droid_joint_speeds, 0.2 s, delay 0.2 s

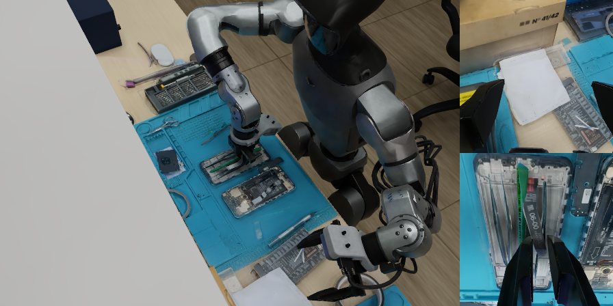R joints -98 -44 104 -30 -19 3 62, 167 -49 22, -1 0 -100, -9 100 0, 12. L joints -5 49 53 -42 1 85 -83, 222 282 158, 75 -30 -59, -36 -93 3, 82. Camera 459 465 857, -26 -53 -81, -89 45 0

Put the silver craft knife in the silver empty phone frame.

[-0.07, -0.06, -0.05, -0.09, 0.09, -0.01, 0.05, 0.87, 0.00, 0.00, 0.00, 0.00, 0.00, 0.00, 0.00, 0.00]
